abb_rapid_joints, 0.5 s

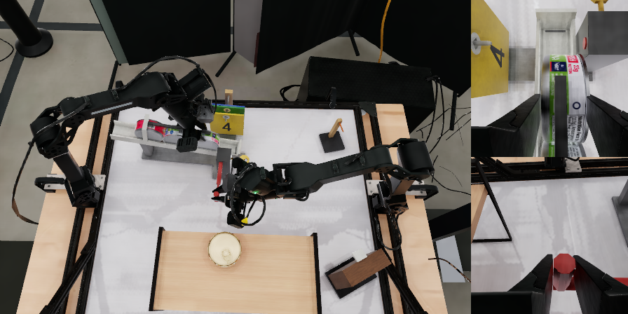R joints 5 104 71 -3 7 6, -27 55 174, 5 81 -58, 100 -6 0, 14. L joints 29 98 85 -56 13 31, 157 102 179, -3 -40 -92, -100 6 1, 30. Camera -303 12 1066, 40 -1 -92, 2 -100 1
T_ROB_R: MoveAbsJ [5.4,104.2,71.1,-3.0,7.1,5.7], vmax, fine, tool0;
T_ROB_R: g_MoveTo 13.9;
T_ROB_L: MoveAbsJ [29.3,98.4,84.6,-56.4,12.7,30.8], vmax, fine, tool0;
T_ROB_L: g_MoveTo 30.4;

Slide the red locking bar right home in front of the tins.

T_ROB_R: MoveAbsJ [1.7,103.5,70.2,-2.6,4.1,3.5], vmax, fine, tool0;
T_ROB_R: g_MoveTo 0.0;
T_ROB_L: MoveAbsJ [29.3,98.3,84.6,-56.7,12.6,30.8], vmax, fine, tool0;
T_ROB_L: g_MoveTo 0.0;
